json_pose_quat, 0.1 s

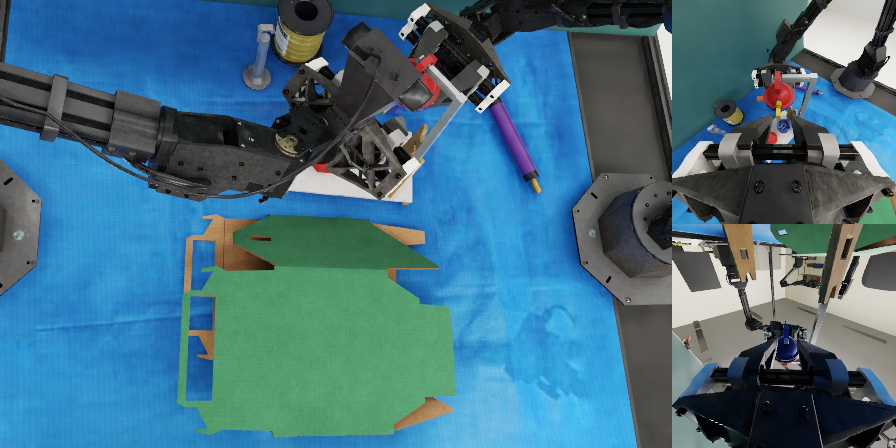R 141 -84 200, -69 72 11, -72 -69 -1, 29. L 79 -20 257, 54 -66 -52, -77 -64 1, 26. Camera -249 189 892, 29 -22 -93, -5 -98 21
{"right": {"position": [0.141, -0.084, 0.200], "rotation": [0.298, -0.613, 0.258, 0.684], "gripper": 0.029}, "left": {"position": [0.079, -0.020, 0.257], "rotation": [0.211, 0.790, -0.370, 0.441], "gripper": 0.026}}

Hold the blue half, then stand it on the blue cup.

{"right": {"position": [0.134, -0.079, 0.195], "rotation": [0.293, -0.609, 0.269, 0.686], "gripper": 0.028}, "left": {"position": [0.089, -0.024, 0.254], "rotation": [0.210, 0.793, -0.360, 0.443]}}
